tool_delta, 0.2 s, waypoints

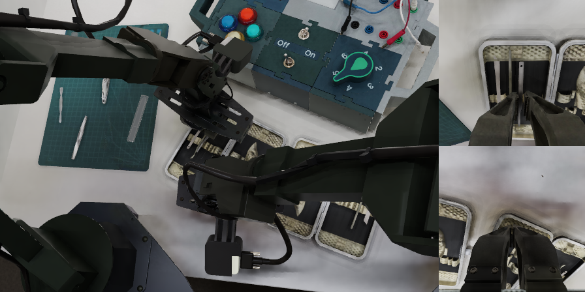R -101 697 121, -6 100 6, -99 -6 8, 0. L -142 674 239, -9 100 -5, 85 5 -53, 4. Camera 712, -18 94 29, 98 18 0

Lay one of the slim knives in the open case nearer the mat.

R501496506502500500500 L501505509501498500497
